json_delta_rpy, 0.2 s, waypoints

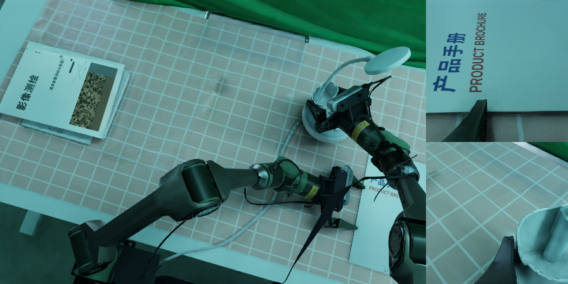R 496 -103 101, 60 64 -47, 73 -69 0, 70. L 285 -250 12, 1 -91 -41, -100 -1 0, 95. Camera 23 31 1032, 29 9 -95, 30 -96 0

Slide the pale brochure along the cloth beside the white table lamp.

{"right": {"position": {"x": -0.1, "y": 0.0, "z": -0.1}, "rotation": {"roll": 0.1, "pitch": 0.1, "yaw": 0.0}, "grip": 0.53}, "left": {"position": {"x": -1.0, "y": 12.4, "z": 5.0}, "rotation": {"roll": -0.2, "pitch": 0.0, "yaw": 0.1}, "grip": 0.96}}
